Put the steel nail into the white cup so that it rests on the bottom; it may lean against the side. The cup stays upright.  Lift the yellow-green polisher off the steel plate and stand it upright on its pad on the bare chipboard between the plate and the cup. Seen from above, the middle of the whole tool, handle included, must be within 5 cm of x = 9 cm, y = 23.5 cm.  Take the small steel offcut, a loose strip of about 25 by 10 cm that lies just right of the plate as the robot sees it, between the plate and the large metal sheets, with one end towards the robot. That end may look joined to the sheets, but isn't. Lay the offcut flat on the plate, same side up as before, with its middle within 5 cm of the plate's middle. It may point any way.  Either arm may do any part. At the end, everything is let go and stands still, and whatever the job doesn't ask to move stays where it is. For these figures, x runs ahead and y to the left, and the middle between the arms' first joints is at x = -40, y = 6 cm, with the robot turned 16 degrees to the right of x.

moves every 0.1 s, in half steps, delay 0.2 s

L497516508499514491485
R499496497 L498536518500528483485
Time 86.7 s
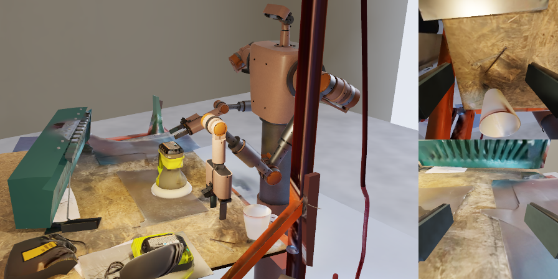C520 R453687790412535467465501594079e591664854 L506686589499600499466500594078e555667624

R499496497 L497554526499542474471
L498566529498552465474e514504456
L499580527499556461486e510498448
L500588523501556462493
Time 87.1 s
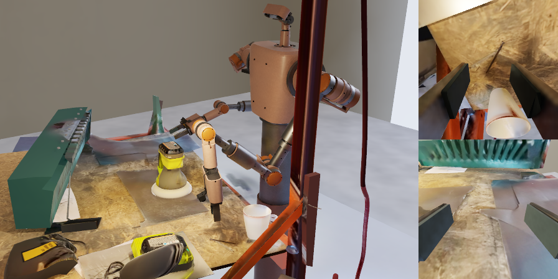C520 R453687790412535467465501594079e591664854 L504696594515599496494505600037e556667622

L503570516505540470500
L504550508504528478500
L504526501502514490500e498494482
L504508501e503498486
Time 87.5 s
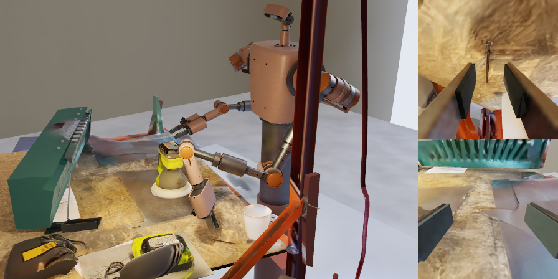C520 R453687790412535467465501594079e591664854 L504710598534593489527501596030e556666616

L505502498
hold
hold
hold
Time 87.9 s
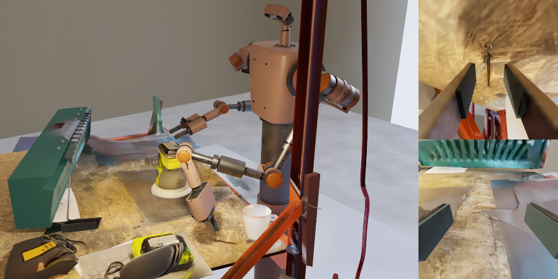C520 R453687790412535467465501594079e591664854 L504711598535593489529501596030e556666614

L505514498501500498493
L506528496501498498493
L508530496501498498495
L505526498
L503520499e509502482
L503516499e509500480
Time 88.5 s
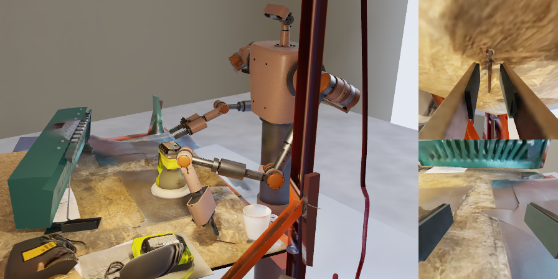C520 R453687790412535467465501594079e591664854 L504716597535593489528500596020e557666613

L503508499500500500479
L502502501500500500479
L502502501500500500493
L502502501500500500493
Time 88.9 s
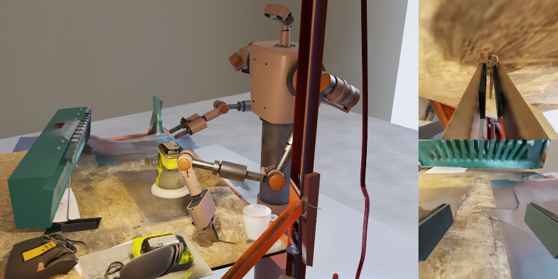C520 R453687790412535467465501594079e591664854 L504718597535593489528501596007e558666612

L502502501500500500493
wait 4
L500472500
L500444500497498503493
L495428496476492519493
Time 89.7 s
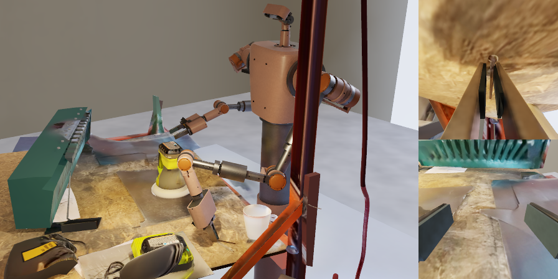C520 R453687790412535467465501594079e591664854 L505717597536593489528500596007e558667612

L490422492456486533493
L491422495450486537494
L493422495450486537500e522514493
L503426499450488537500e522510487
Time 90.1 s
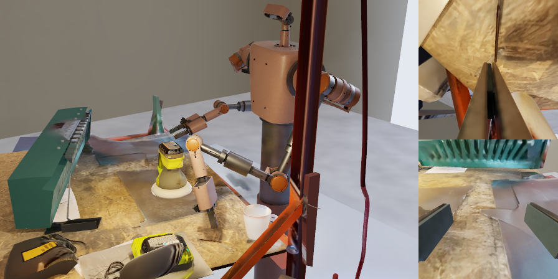C520 R453687790412535467465501594079e591664854 L503700595519592467514531594000e561669612

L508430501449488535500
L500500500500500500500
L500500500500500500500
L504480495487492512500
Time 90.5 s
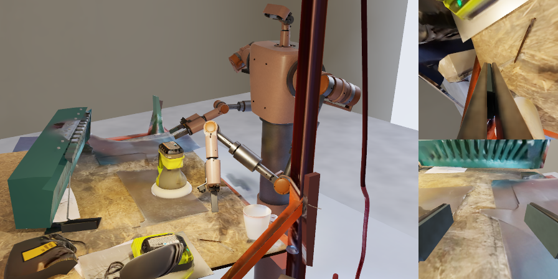C520 R453687790412535467465501594079e591664854 L504691596507585448503552585000e564671612

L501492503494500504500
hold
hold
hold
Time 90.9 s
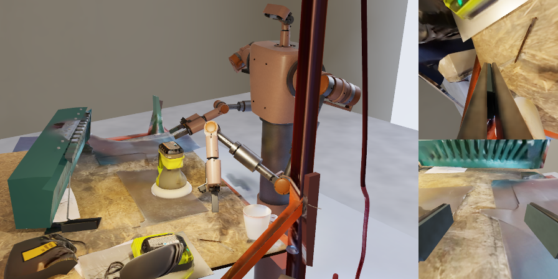C520 R453687790412535467465501594079e591664854 L504689595504582443496557582000e564671612

hold
L490512503512504496514
L479526505525506490509
L469544504539508486517
L461556507550512484516
L464568506553512483508
L466578507554512486500e477474475
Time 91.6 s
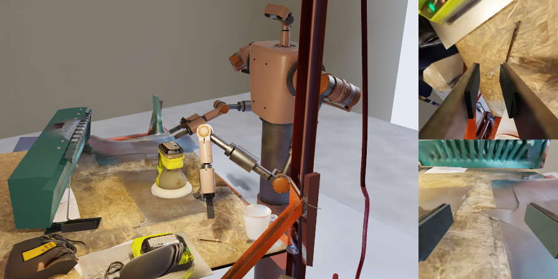C520 R453687790412535467465501594079e591664854 L498698596510594466508533594025e561669611

L480562503540508489500e485480471
L492542499526504492500
L496522499512502496500
L500506500
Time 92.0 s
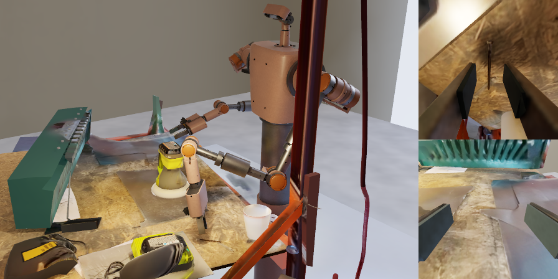C520 R453687790412535467465501594079e591664854 L493711598517598495517502598029e558665609

hold
hold
L500514500500502500494
L501528498500502500494
L503528499500500500495
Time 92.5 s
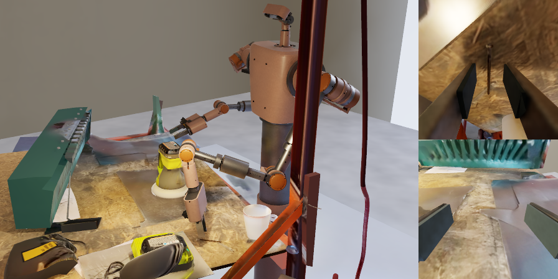C520 R453687790412535467465501594079e591664854 L492713598517599496518501598025e558665608

L504526499
L502520501
L502516501
L500508500500502500480e504498489
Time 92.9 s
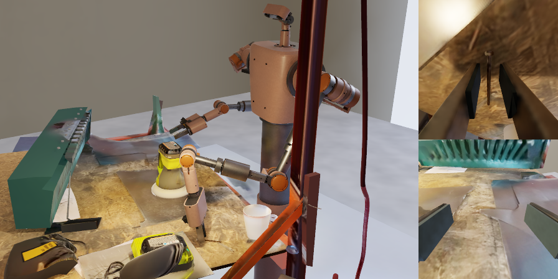C520 R453687790412535467465501594079e591664854 L493718598517599496518501598020e559666608

L501502498500502500480e502496488
L501500498500500500493
L500502500500500500493
L500502500501500498493
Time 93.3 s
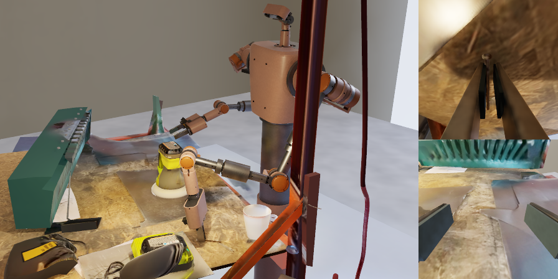C520 R453687790412535467465501594079e591664854 L493719598516599496519501598007e559666607

hold
hold
hold
hold
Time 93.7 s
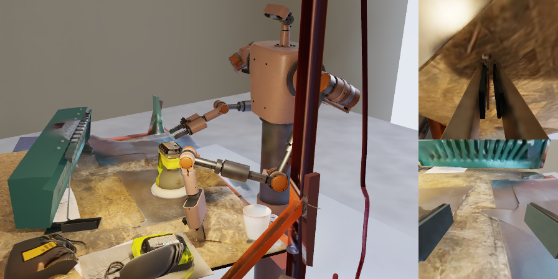C520 R453687790412535467465501594079e591664854 L493719598517598496519500598007e559665607

L501474496499498502493
L502448494497496503493
L500442487481478512493
L496442482467462520493
L502444482464460523493
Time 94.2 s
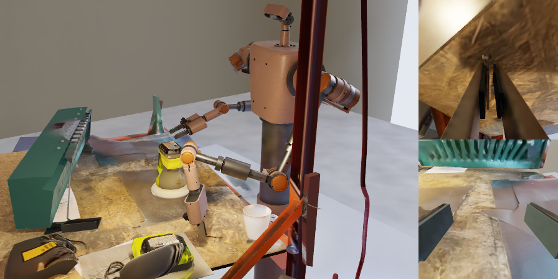C520 R453687790412535467465501594079e591664854 L493710595513599491509508599007e560666607

L506446483462458522493
L511450487462458522493
L515452493461460524493e513512511
L527448497466460530493e525518507
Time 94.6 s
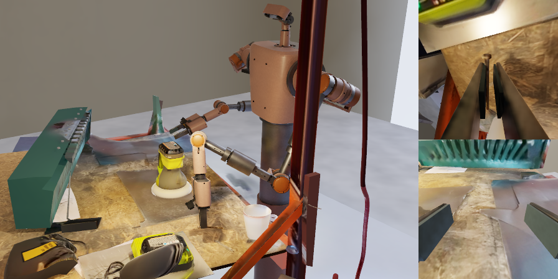C520 R453687790412535467465501594079e591664854 L494699591504594466473534590007e563669611

L537444498471462534493
L553446506476462538493
L564448517477464541493
L575452523476464542493
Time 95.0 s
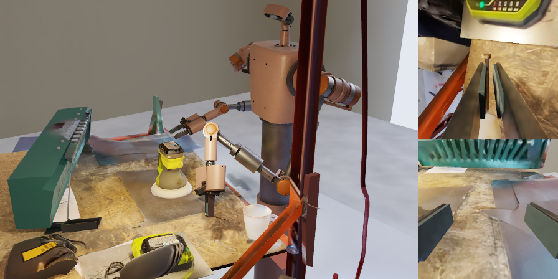C520 R453687790412535467465501594079e591664854 L502687591495584446438540567007e569674615

L580454527474462542493
L583458528474462542493
L583460530476464542493e549520518
L591480531477470541493e572524519
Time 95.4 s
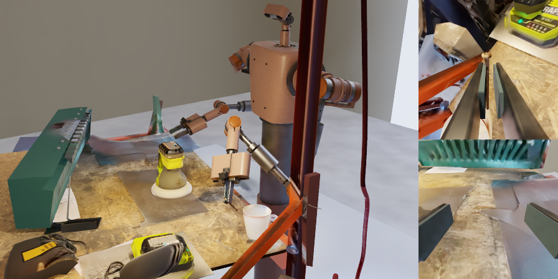C520 R453687790412535467465501594079e591664854 L518677596489569428411525538007e581680620

L597498533476476538493
L580512527482484526493
L556522520488494515493e590516533
L528514510495498507493e557510529
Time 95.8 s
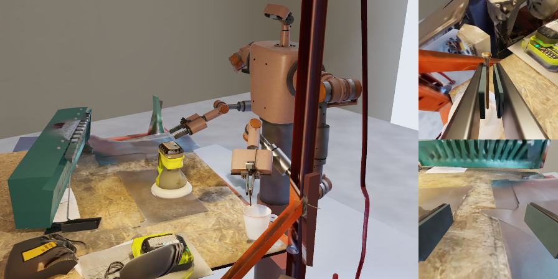C520 R453687790412535467465501594079e591664854 L537675602487554417401502517007e595684624

L511506504
hold
hold
hold
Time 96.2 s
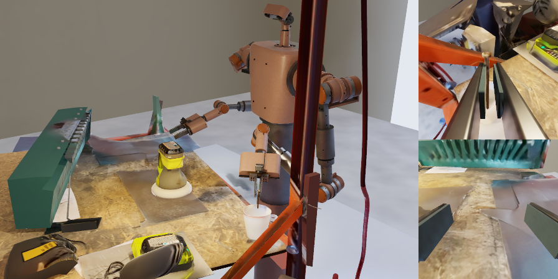C520 R453687790412535467465501594079e591664854 L540677603486551415401500516007e605686626

L500524500
L500548500
L504566499
L504576499e564500523
L504564499e554500528
L507548498
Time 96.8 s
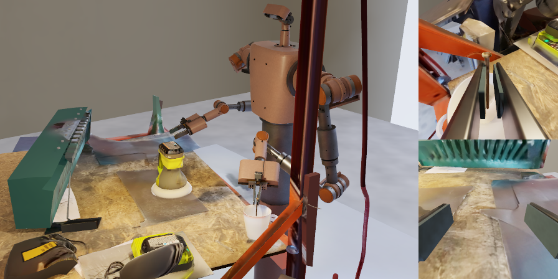C520 R453687790412535467465501594079e591664854 L540689603485551415401498516007e612686627

L503536499
L502530501
L500516500
L500506500e507500511
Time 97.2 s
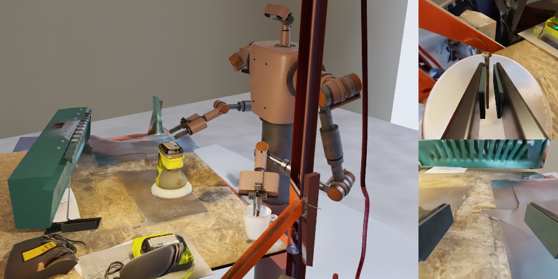C520 R453687790412535467465501594079e591664854 L540697603486551415401499516007e618686630

Le505500510
hold
hold
hold
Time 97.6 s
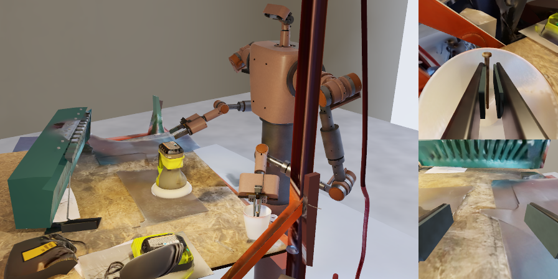C520 R453687790412535467465501594079e591664854 L540698603486551415401499516007e620686631

L501500498500500500514
L500500500500500500513
L500500500500500500506
hold
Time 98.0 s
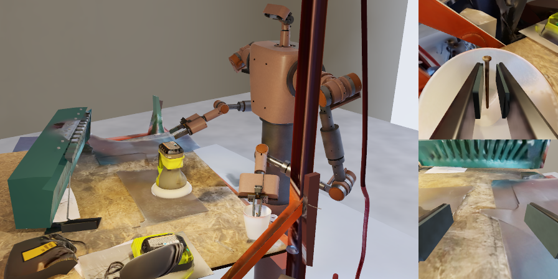C520 R453687790412535467465501594079e591664854 L540698603486551415401499516020e620686631

hold
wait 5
L500480511
L503462520
L510440520497496501500
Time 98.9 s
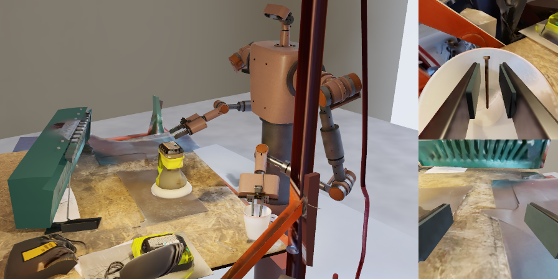C520 R453687790412535467465501594079e591664854 L541697603486551415401500516020e618686632

L513420517496492501500
L511436506497492501500
L507456498499494504500e481500519
L505478498e495500515
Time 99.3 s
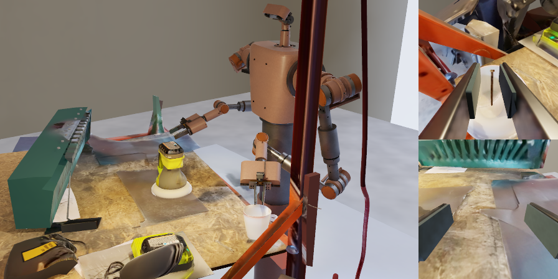C520 R453687790412535467465501594079e591664854 L543683606490549413401501512020e613686635

L502494501
hold
hold
R496498482503488497500
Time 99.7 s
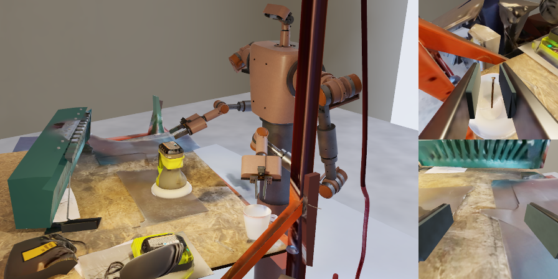C520 R453687790412535467465501594079e587664857 L544680606490548413401500511020e611687636

R495498462506476494500
R490494439510460491492
R489494424514448486492
R484490422516442486493
R482492426516442486494
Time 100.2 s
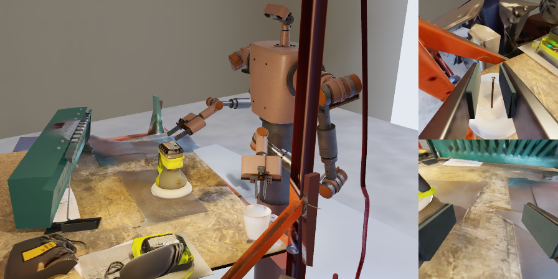C520 R452687777427545448441500581071e566663870 L544680606490548413401500511020e611687637

R479492429516444486493
R479490429513444488495e338490484
R476486432496446494500
R478484432477448498500
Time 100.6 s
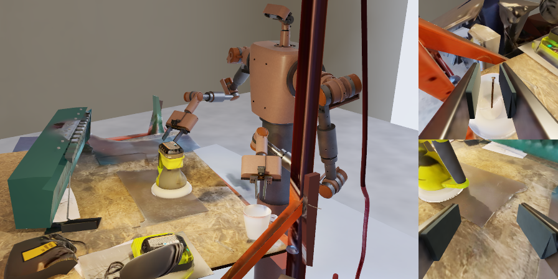C520 R449686761461558428412499548061e530660879 L544680606490548413401500511020e611687637

R477490439472450496500
R479490439470450494500
R477488439470450494500
R477486439472448496500
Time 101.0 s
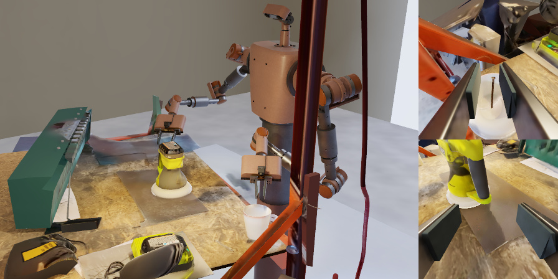C520 R446684748494543410400503508061e511663867 L544680606490548413401500511020e611687637

R477486441474450497500
R475484444474452497500
R480488456480462497500
R486490469488476498500
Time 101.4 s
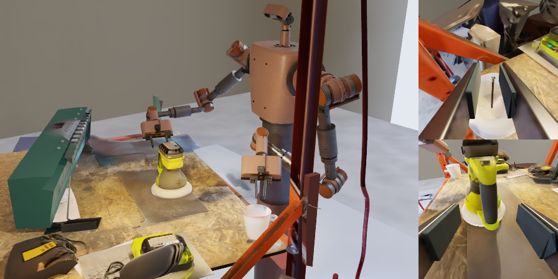C520 R442682737530524408405501469061e494665845 L544680606490548413401500511020e611687637

R493494485494488498500
R498498495
hold
hold
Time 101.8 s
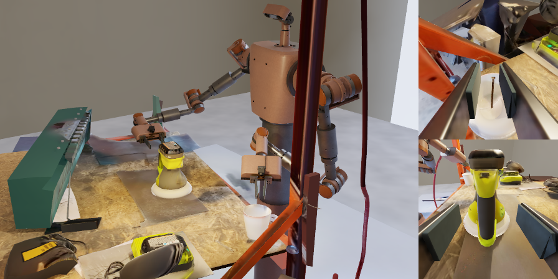C520 R440680733541518411409501459061e485663832 L544680606490548413401500511020e611687637

hold
R511506481
R524512462
R532512441499500502495
R538516431500500500495
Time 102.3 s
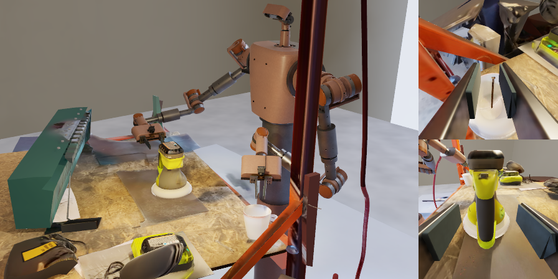C520 R442681729541518410409500459061e485664830 L544680606490548413401500511020e611687637

R535514434500500500495
R529512443
R519508458
R515506471
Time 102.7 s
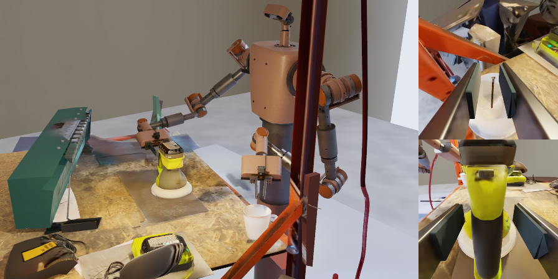C520 R448684716540518410409500459052e488667825 L544680606490548413401500511020e611687637

R507504486500500500460
R501502496500500500460
R501500498500500500468
R501498498502500494470
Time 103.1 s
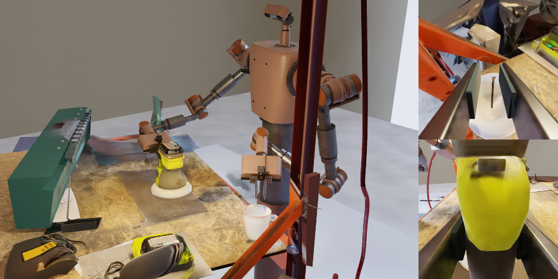C520 R450685712541519411409497458031e489668823 L544680606490548413401500511020e611687637

R500500500502500494470
R501500498501502496470
hold
hold
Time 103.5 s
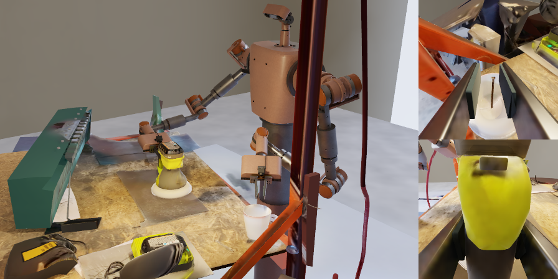C520 R450685712541519411409497458031e489668823 L544680606490548413401500511020e611687637

hold
hold
R500480500498500495490
R500462500492500493490
R502430494484500490490
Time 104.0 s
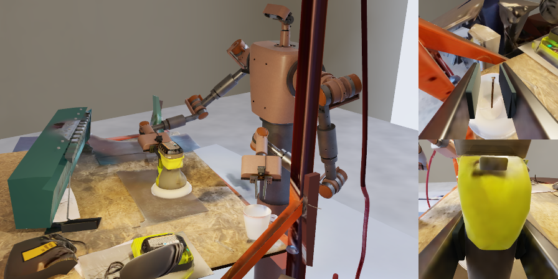C520 R450685712540519410409498459031e489668823 L544680606490548413401500511020e611687637

R506402489477500487490
R529422444478504496490
R550454401486508503490
R567476386492508504490
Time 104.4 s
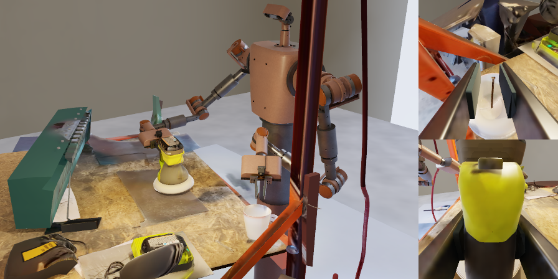C520 R453674708539508408408504461030e492670820 L544680606490548413401500511020e611687637

R569480387495508502490
R569480387494508504490
R569478387492510504490e554522432
R570478387493508502490e554518428
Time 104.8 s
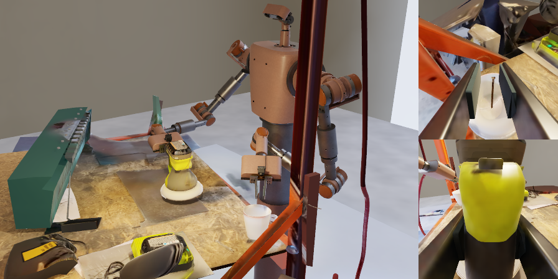C520 R466674684532509406405503468031e501675810 L544680606490548413401500511020e611687637

R570478389493506502490
R570478389494504504490
R574480389495504502490
R576482389495504502490
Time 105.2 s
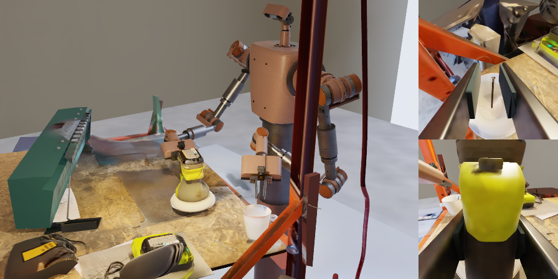C520 R480674661527509404404502473031e510677797 L544680606490548413401500511020e611687637

R575480391493504502490
R564490406495504502490
R554500422495504502490
R535518451e513492471
